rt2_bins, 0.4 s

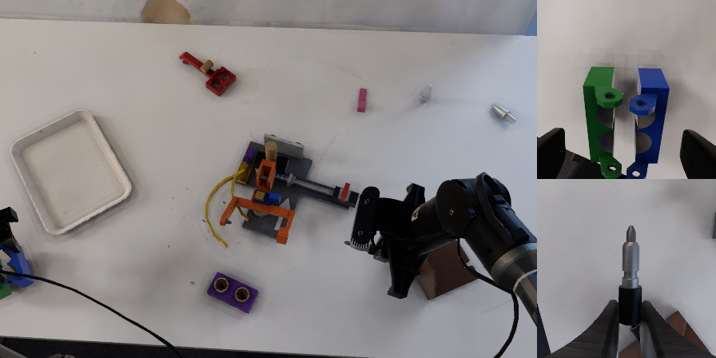R 229 -163 151, 4 25 -97, 98 -22 -2, 14. L 202 481 86, -14 -10 -98, 54 -84 0, 79. Camera -1 -14 873, 43 4 -90, 6 -100 -2

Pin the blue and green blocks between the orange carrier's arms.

0 128 128 128 128 128 128 255 126 127 112 128 128 130 54
